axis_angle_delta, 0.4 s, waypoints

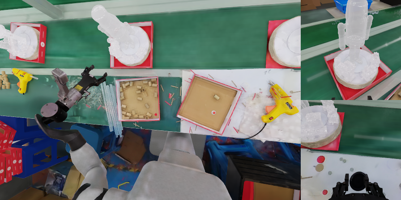R 402 -632 107, 75 14 -65, 20 -98 1, 32. L 361 438 154, 76 -30 -58, -37 -93 0, 71. Camera 324 51 762, -9 19 -98, 14 -97 -20

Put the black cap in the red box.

right position: -3.3 14.5 0.0; rotation: 0.04 0.05 1.00 11.1; gripper: 2.6
